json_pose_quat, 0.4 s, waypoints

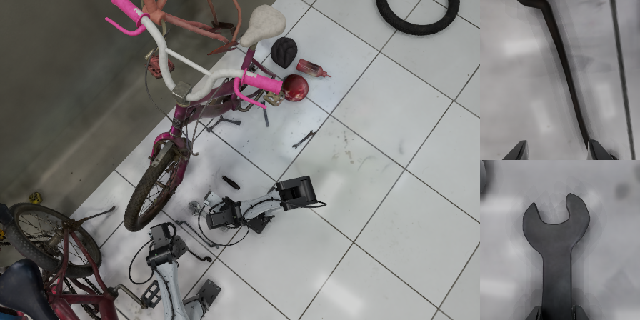R 175 -124 18, 52 0 -86, 2 -100 2, 16. L 196 103 118, 7 -3 -100, -27 -96 1, 30. Camera 6 -77 1420, 15 -18 -97, -81 -59 -1
{"right": {"position": [0.175, -0.124, 0.018], "rotation": [0.005, 0.963, 0.010, 0.269], "gripper": 0.016}, "left": {"position": [0.196, 0.103, 0.118], "rotation": [0.010, 0.990, -0.135, 0.035], "gripper": 0.030}}

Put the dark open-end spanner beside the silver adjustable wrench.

{"right": {"position": [0.180, -0.122, 0.014], "rotation": [0.006, 0.957, 0.005, 0.290], "gripper": 0.000}}
